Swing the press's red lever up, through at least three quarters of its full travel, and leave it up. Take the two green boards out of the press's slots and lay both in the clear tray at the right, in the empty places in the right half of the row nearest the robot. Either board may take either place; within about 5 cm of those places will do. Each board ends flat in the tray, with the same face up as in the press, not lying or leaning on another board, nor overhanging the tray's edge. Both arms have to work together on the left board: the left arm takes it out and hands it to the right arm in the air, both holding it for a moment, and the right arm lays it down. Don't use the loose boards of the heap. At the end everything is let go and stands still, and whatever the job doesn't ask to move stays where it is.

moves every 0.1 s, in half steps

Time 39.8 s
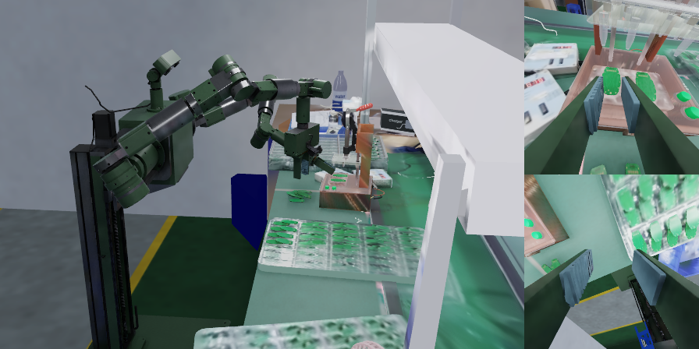C520 R532666700500600500447500415045e486579634 L566682758584550482485489402021e508620850

L504510500
L506510499
L506510497
L502504498500500500507
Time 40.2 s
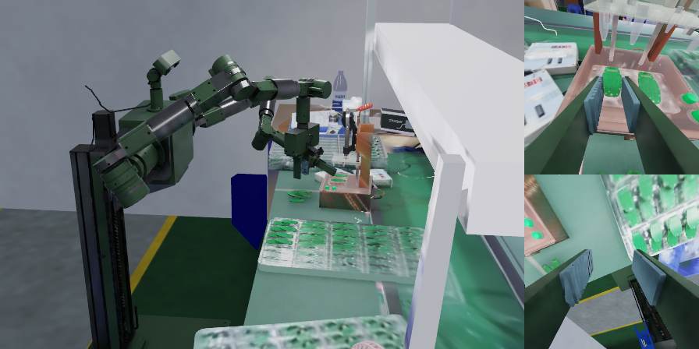C520 R532666700500600500447500415045e486579634 L567684757585550482485489402023e509621850

L500502500500500500507
hold
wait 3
L502500500502500500500
L504500498504502500500
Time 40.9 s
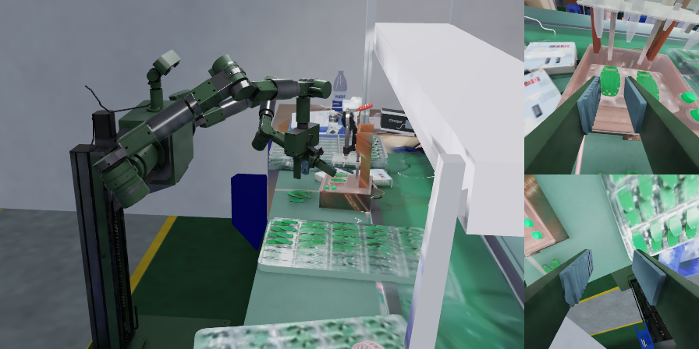C520 R532666700500600500447500415045e486579634 L567684757585550481485489402027e509621849

L506500497504502500500
L508500497506504499500
L508500497506504499500
L508500499506502499500
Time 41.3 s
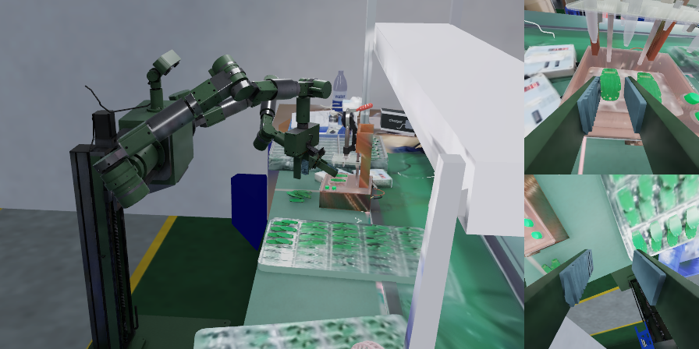C520 R532666700500600500447500415045e486579634 L568684756584550481483493402027e509620849

L506500497
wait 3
L500502502
hold
L500502502500500500496
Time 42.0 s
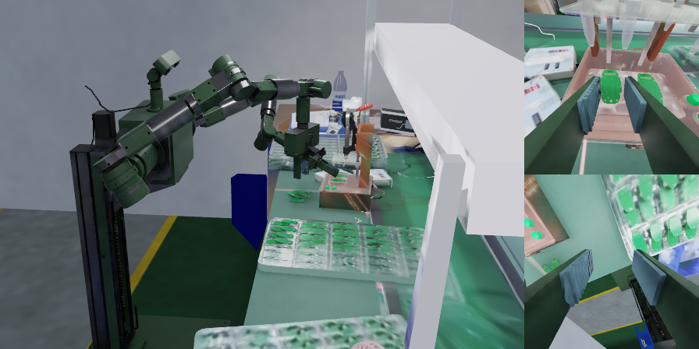C520 R532666700500600500447500415045e486579634 L569684756585550482483494402027e509619848

hold
L500500502500500500494
L500500502500500500495
L500500502500500500495
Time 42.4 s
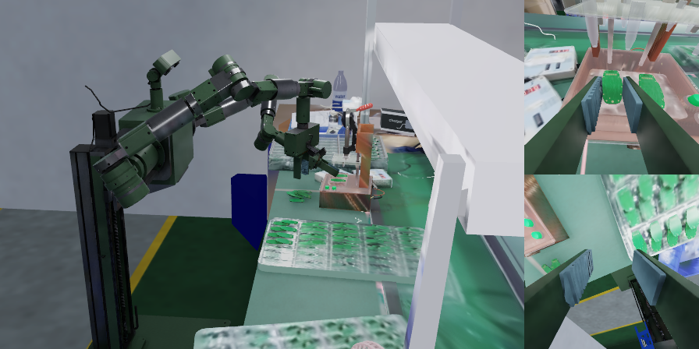C520 R532666700500600500447500415045e486579634 L569684757585550482483494402023e509619848

L500500502500500500495
L500500500500500500495
L500500500500500500505
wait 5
L500498500512506497500
L500496498522512496500
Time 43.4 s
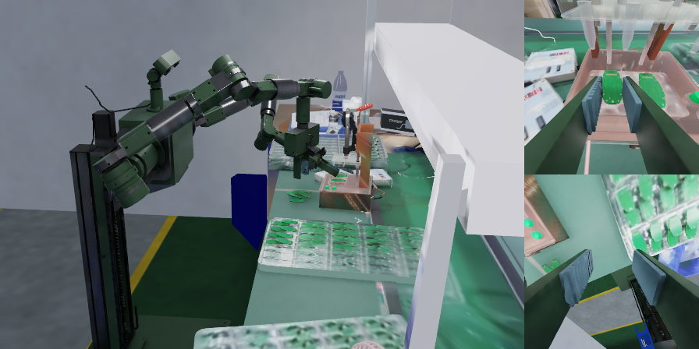C520 R532666700500600500447500415045e486579634 L569684757585550482479500402022e509618848

L498496498524514496500
L500496498524514496500
L500496502514508497500
L501498506
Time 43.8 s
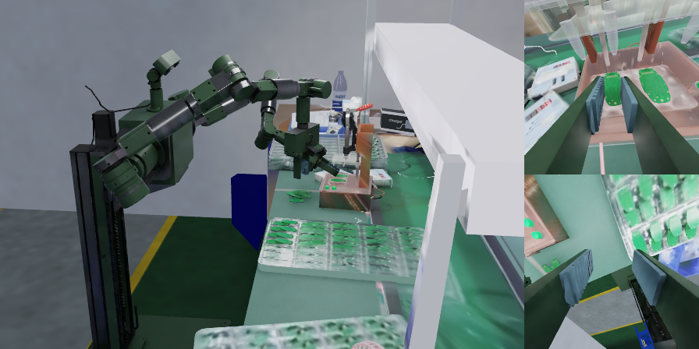C520 R532666700500600500447500415045e486579634 L569683757585550482472513405019e509614847

L500500500
L500500500
hold
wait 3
L500502500500500500514
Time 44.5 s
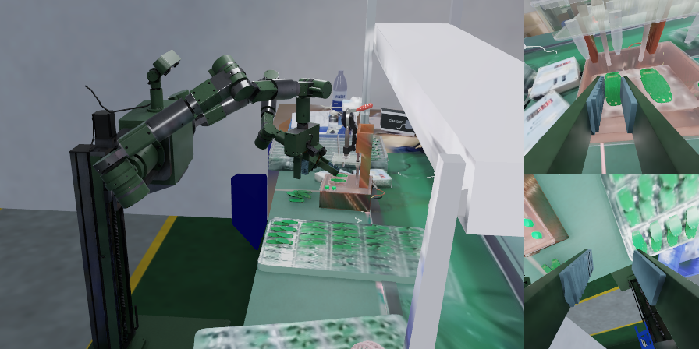C520 R532666700500600500447500415045e486579634 L569683757585550483473513405023e509615847

L500504502
L498502504498500500492
L496502504498500502487
L498500504498500502494
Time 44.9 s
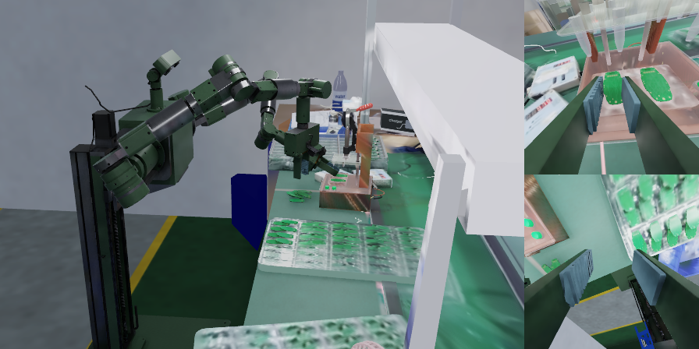C520 R532666700500600500447500415045e486579634 L569683758585550482472512405021e508615848

hold
L498496502
L496490502
L490492501
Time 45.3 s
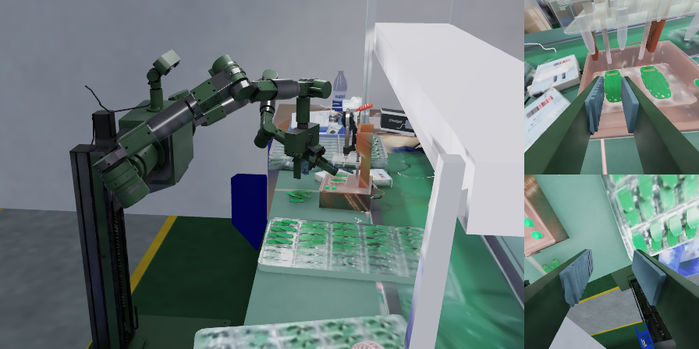C520 R532666700500600500447500415045e486579634 L568683758584551481472511405020e508615849

L486496501
L484502504
L486502503
L492502501
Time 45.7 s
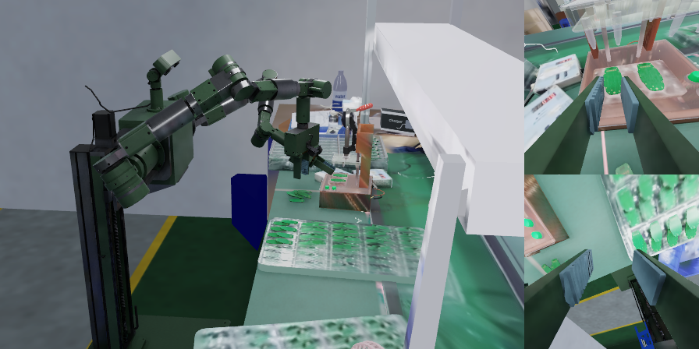C520 R532666700500600500447500415045e486579634 L565682758584551481472512405020e508615849

Le502512500
Le502512502
hold
hold
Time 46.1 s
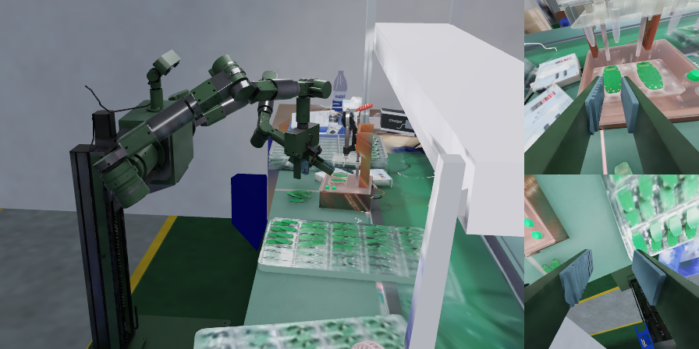C520 R532666700500600500447500415045e486579634 L565683758584551481472511405020e508616850

hold
L504502502
L508506501
L508508499
L506508499
L502504500500498500508
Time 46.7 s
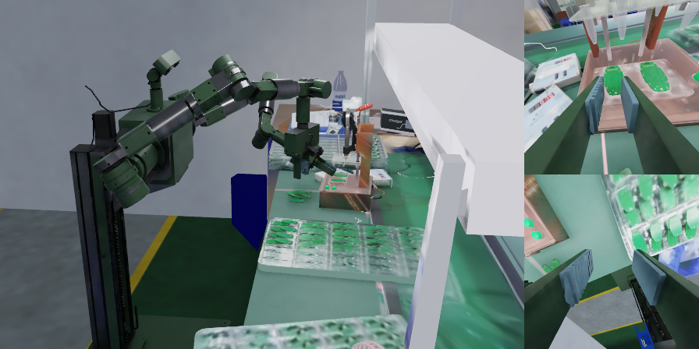C520 R532666700500600500447500415045e486579634 L567683759584550482473512405022e508617850

L500502498500498500508
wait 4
L502500500
L504500500
L506500499
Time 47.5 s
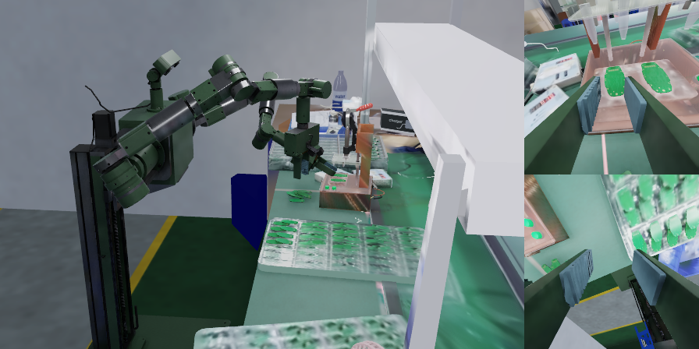C520 R532666700500600500447500415045e486579634 L567684759585550483473512404027e508617849

L508500497
L510500497
L510500497
L506500497
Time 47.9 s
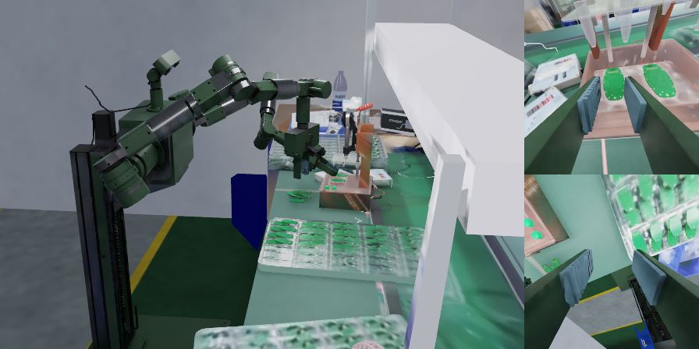C520 R532666700500600500447500415045e486579634 L569684758584551483473512404027e508617849

hold
hold
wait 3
L500500498500500500496
hold
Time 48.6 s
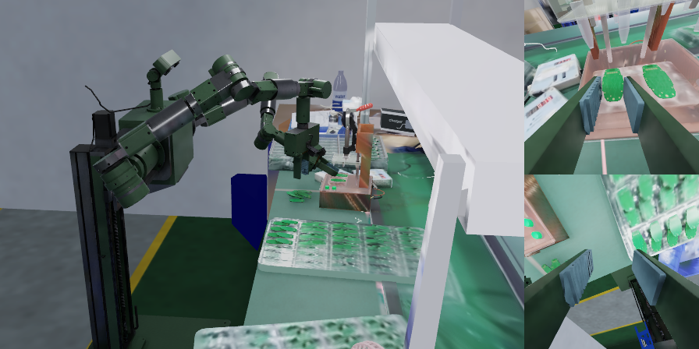C520 R532666700500600500447500415045e486579634 L569684758584551483473512404024e509617848

L502500498500500500495
hold
hold
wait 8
L498498500490500501500
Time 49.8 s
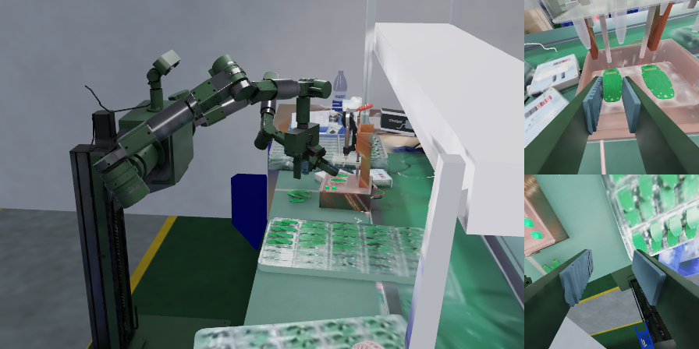C520 R532666700500600500447500415045e486579634 L569684758584551482473511404022e508617849

L498496502482500504500
L498498502478500504500
L498496502478500504500
L498498500488500503500
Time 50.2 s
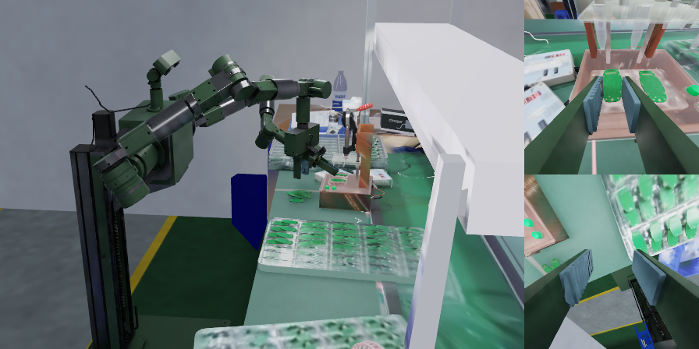C520 R532666700500600500447500415045e486579634 L569683758583550475473497404021e505621855

L498498498
L498494496
L500492496
L498488498504500500500
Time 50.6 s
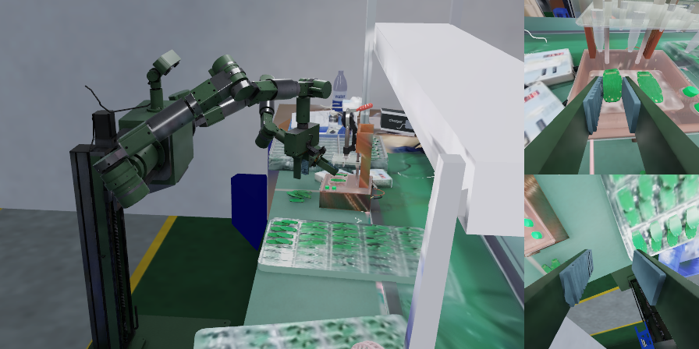C520 R532666700500600500447500415045e486579634 L568683757583550475473496404021e505620855

L498482498506500497500
L488480501510500497500
L478482504512500497500
L486488501506502499500
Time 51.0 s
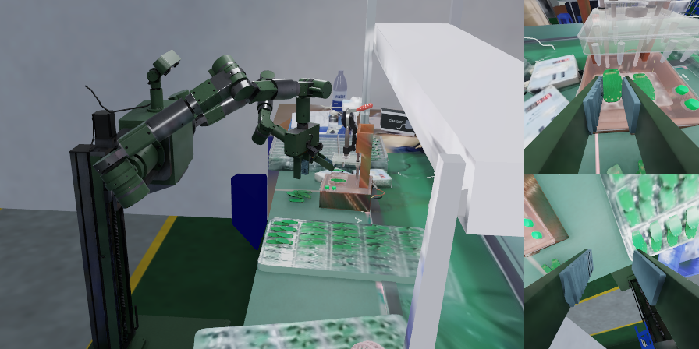C520 R532666700500600500447500415045e486579634 L565679757583550478473502404021e505616853

L496498498
hold
hold
hold
L475498507502502498500
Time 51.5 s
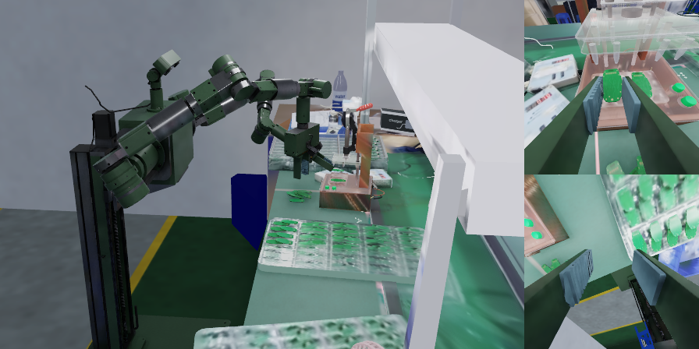C520 R532666700500600500447500415045e486579634 L564679757583550477472503404021e505616853

L451498511502506498500
L427496497502510500500
L414492483502512500500
L425490437502514500500
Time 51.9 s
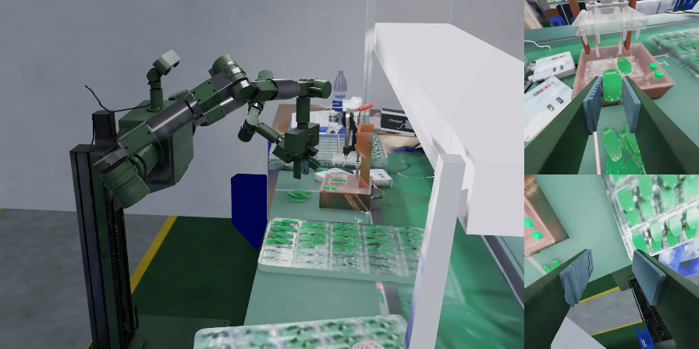C520 R532666700500600500447500415045e486579634 L549677755582550472465505406021e505616852

Re509510489 L443490397502514500500
Re511512489 L448490381504516498500
L450490380504516498500e553476366
L450490380504516498500e541478365
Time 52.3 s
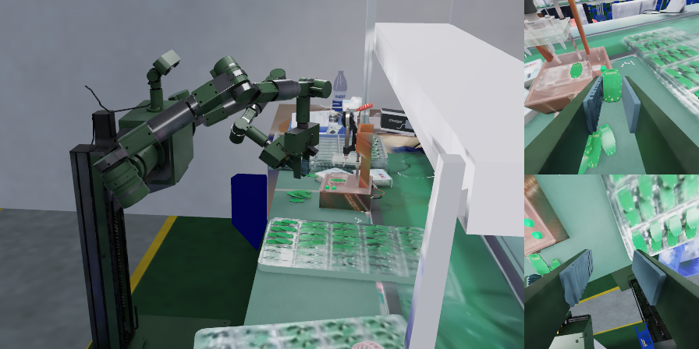C520 R532665700500600500446500416045e487580633 L538675731579550464455507411021e517610827

L448492381504516500500
L450492384504516500500
L453490388502516498500
Re509510489 L464492417502512500500
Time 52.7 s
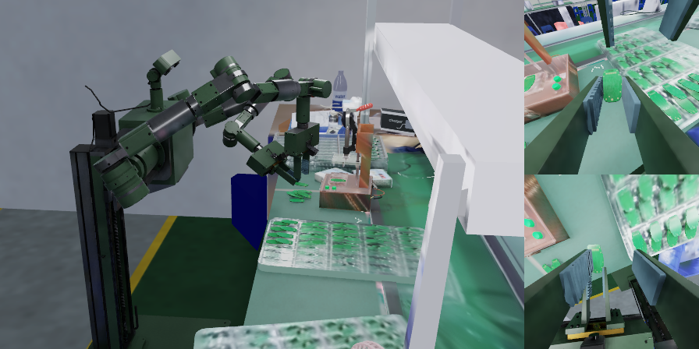C520 R532665700500600500447500416045e487580633 L529674708575551457446509416021e520605802

Re511512489 L474494444502508500500
L489496473
L497500492
hold
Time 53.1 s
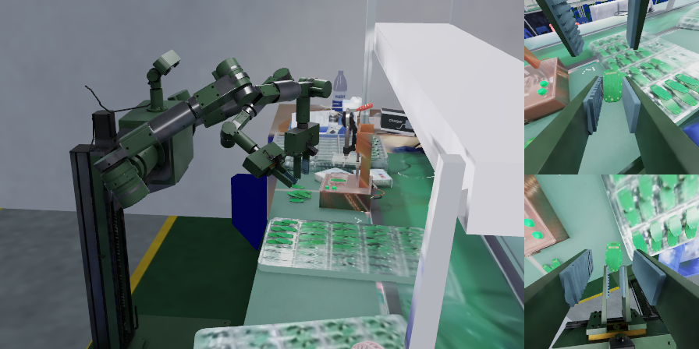C520 R532665700500600500447500415045e488581632 L526673703574551455444509418021e520604796

hold
R500518500
R500536498
R500542498
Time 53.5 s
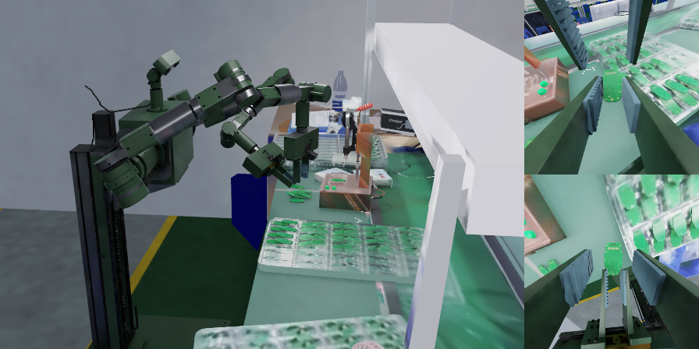C520 R532670700500600500447500415045e489583631 L526673703574551455444509418021e520604796

R500542498500498500500
R498536498
R500530498
R500516500502500500475e511516491
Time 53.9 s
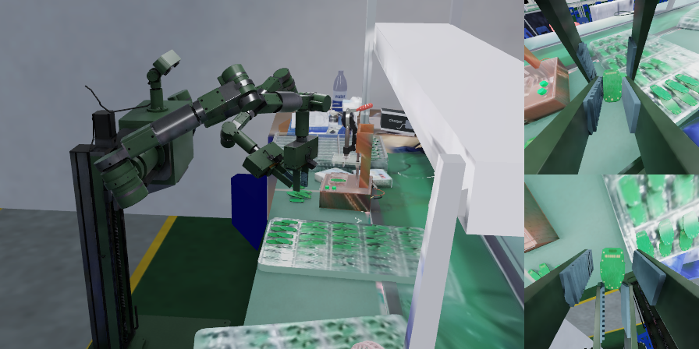C520 R532677700500600500447500415038e491586631 L526673703574551455444509418021e520604796

R500504500500500500475e507510491
R500498500500500500490
R500500502500500500495
R500500500500500500495
R500500500500500500495
R500500502500500500505
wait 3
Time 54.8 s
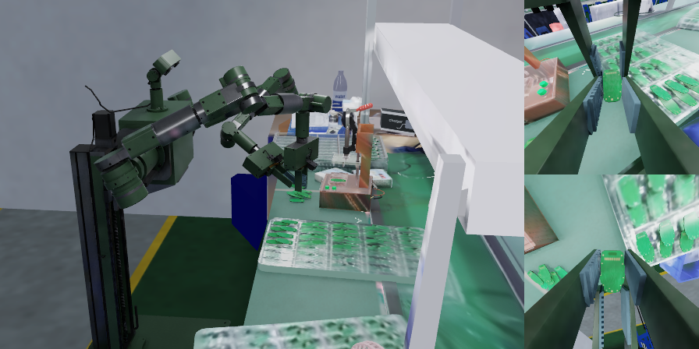C520 R532677700500600500447500415026e492587630 L526673703574551455444509418021e520604796

L500500500500500500513
L498500500500500500513
hold
hold
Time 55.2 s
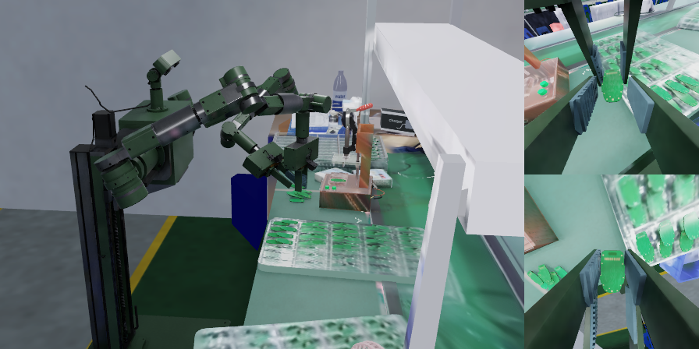C520 R532677700500600500447500415026e492587629 L526673703574551455444509418034e520604796

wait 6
R513498489 L489500509
R524498478 L474500521
R505506453500492500500 L499500548500492500500
R483514431500486500500 L531500569500486500500
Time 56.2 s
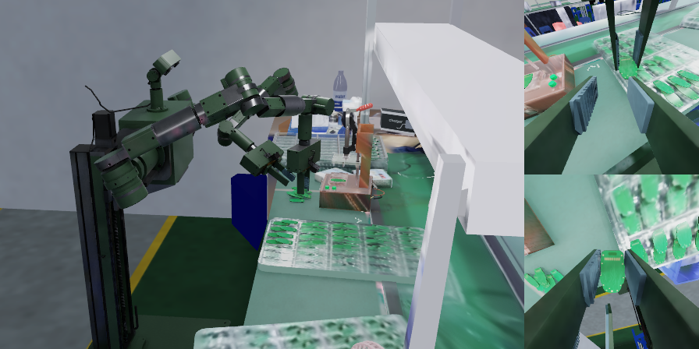C520 R533678693499600500450500413026e492586623 L525673710575551458447509416034e520604800

R468522405500482500500 L552500593502480500494
R463526389500480500500 L561500606502478500494
R462526381500480500500 L563498610502476498493
R462526381502478500500 L564498612502476498495
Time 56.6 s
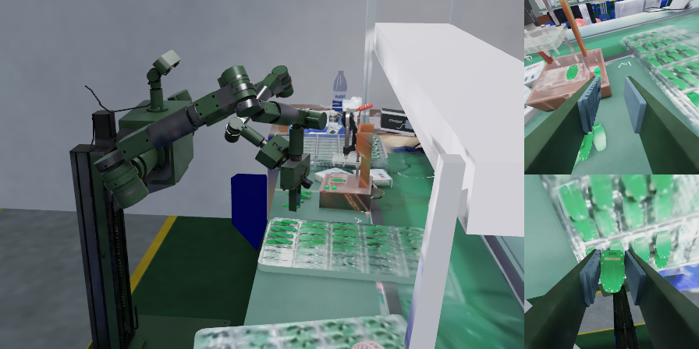C520 R525684670499600500465500406026e490582601 L538673732582551472462511408026e518606819

R460526381502478500500 L563504604502478500494e478522601
R460526383500478500500 L564506594500478500500
R463524391500480500500 L560520554500486500500
R466522397500482500500 L560530520
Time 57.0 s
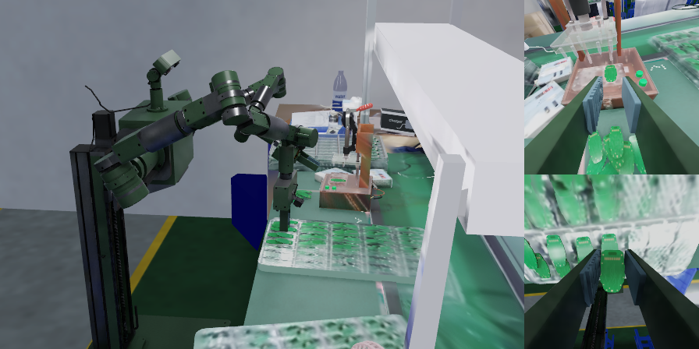C520 R517689646499600500481500402026e484582580 L551675747585550482473512404022e514610834

R474516424500488500500 L549534503
R483512451500492500500 L540530498
R492506479 L522516496
R497500494 L506504499
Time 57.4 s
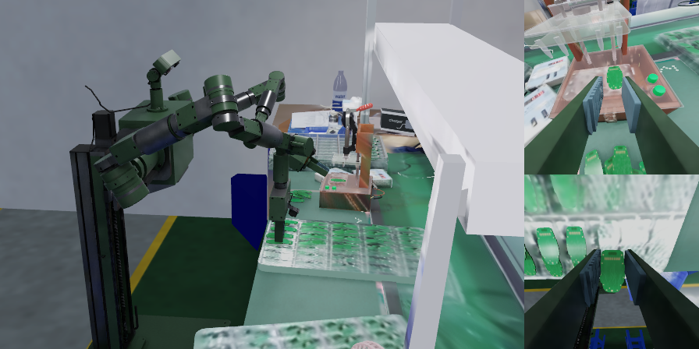C520 R513691637499600500486500401026e480583571 L559680747585550483474512404022e515614835

hold
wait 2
R504516496
R505530491
R503532492
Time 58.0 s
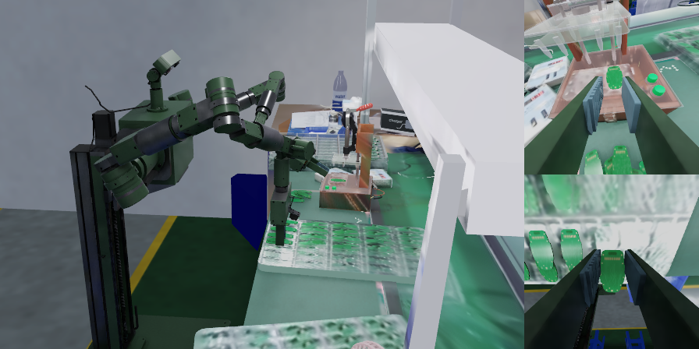C520 R514695636500600500486500401026e481584571 L559680747585550483474512404022e515614835

R501528494
R502524498
R500522500
R500512500500500500514
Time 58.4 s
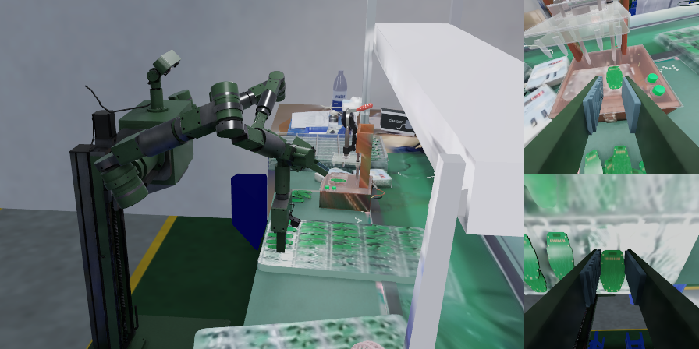C520 R515699636500600500486500401030e483586571 L559680747585550483474512404022e515614835

R500504500500500500508
hold
hold
hold
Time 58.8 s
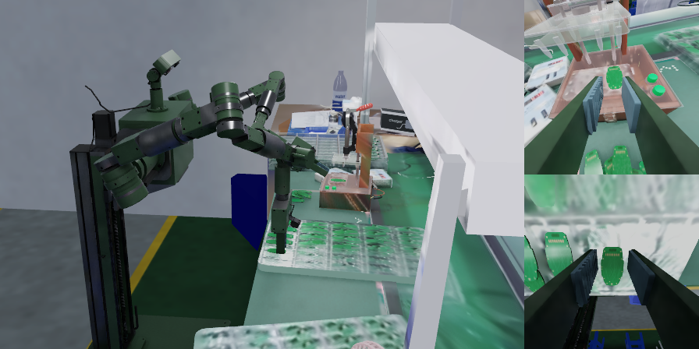C520 R515700636500600500486500401034e482586571 L559680747585550483474512404022e515614835

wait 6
R500478500
R500458500
R506432518502504500500
R511416533500508500500
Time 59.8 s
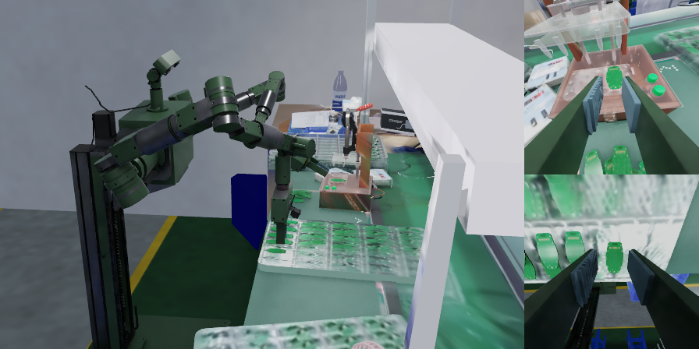C520 R515690638499600500484500401034e481582572 L559680747585550483474512404022e515614835

R523426564500516498500
R529442588500522498500
R530448598500522500504
R532448597500524500500
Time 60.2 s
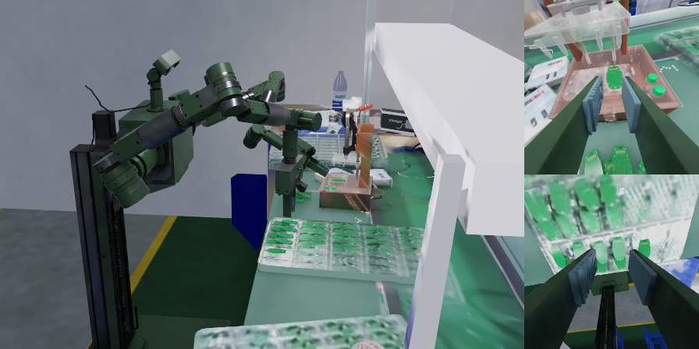C520 R522677655500600500468500405037e483577587 L559680747585550483474512404022e515614835

R532448597500524500500
R530448598500522500500
R527450592500522500500
R527454588500520500500e502492596
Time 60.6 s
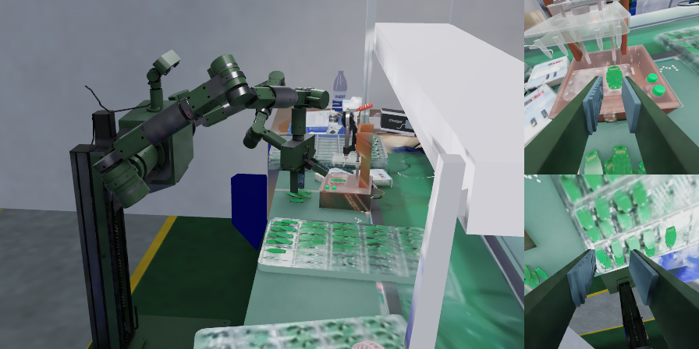C520 R528666675500600501452501412038e486575605 L559680747585550483474512404022e515614835

R519466564500514500500e499494574
R510478543498510500500
R504490520
R501498508
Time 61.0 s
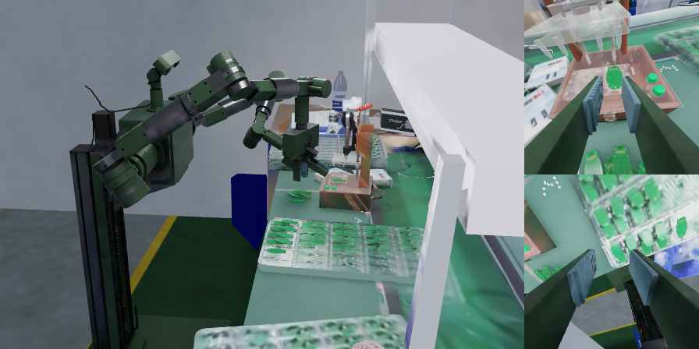C520 R531661683500600500446500416038e485574616 L559680747585550483474512404022e515614835

hold
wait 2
L510510497
L520516494
L518514496
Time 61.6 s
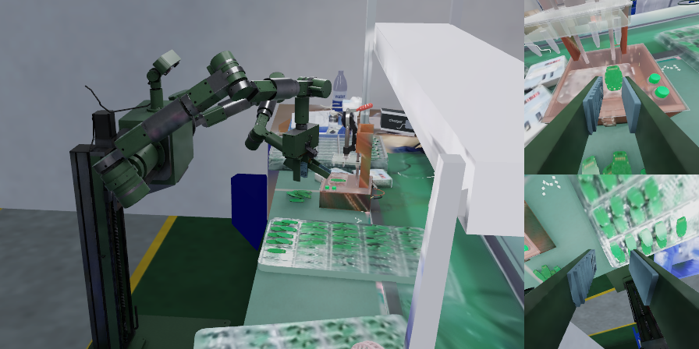C520 R531662683500600500446500416038e485574616 L561682746585550482473512404022e515615835

L512510497
L506506497
hold
hold
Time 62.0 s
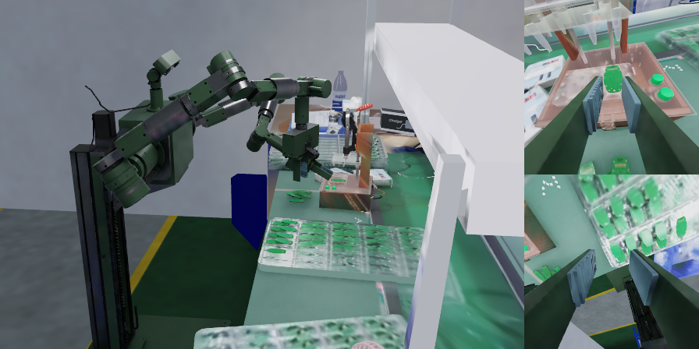C520 R531662683500600500446500416038e485574616 L562683746585550482473512404022e515616835

hold
L504504502
L508508501
L508508499
L508508499
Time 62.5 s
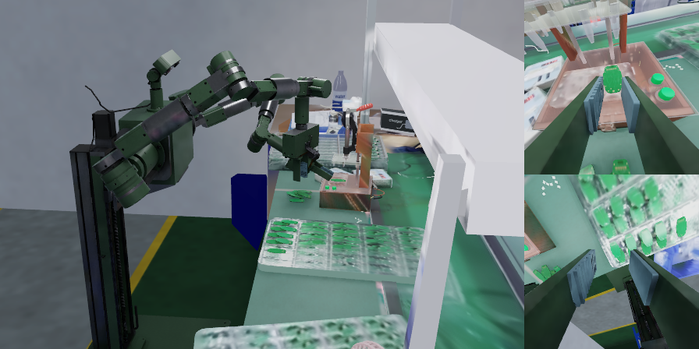C520 R531662683500600500446500416038e485574616 L562683746585550482472513405020e515616835

L506504499498498500507
L498502498498500502508
L500500500500500500500
L500500500500500500500
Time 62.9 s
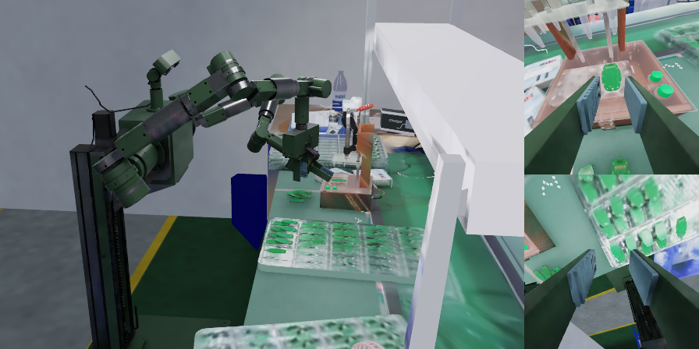C520 R531662683500600500446500416038e485574616 L562684745584551481471512405028e515617835

L511504507
L509502509
L502500504
hold
